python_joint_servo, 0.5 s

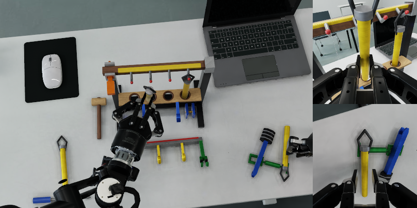R joints 42 -53 12 67 -53 47 -11, 323 -355 58, 8 26 -96, 27 92 27, 29. L joints -40 15 -9 -91 -50 -10 -44, 460 41 221, 89 -41 -19, -43 -89 -12, 16. Camera 93 54 1212, 33 -3 -94, -9 -100 0
right.servo_j([0.741, -0.922, 0.214, 1.161, -0.927, 0.824, -0.192])
right.gripper.move(0.029)
left.servo_j([-0.697, 0.261, -0.165, -1.584, -0.868, -0.171, -0.766])
left.gripper.move(0.016)

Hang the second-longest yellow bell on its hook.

right.servo_j([0.769, -0.926, 0.158, 1.159, -0.914, 0.804, -0.167])
right.gripper.move(0.030)
left.servo_j([-0.578, 0.192, -0.345, -1.544, -0.751, -0.084, -0.665])
left.gripper.move(0.000)
